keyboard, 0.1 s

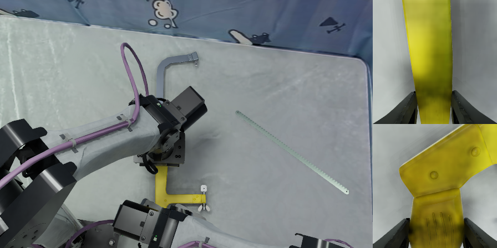R -10 770 -16, 4 100 -3, 47 1 88, 46. L -56 774 152, -2 100 -4, 100 2 -1, 29. Camera 800, 0 96 28, 100 0 0

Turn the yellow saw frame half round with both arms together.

R> f3 x14 L> a1 f3 s1 x13
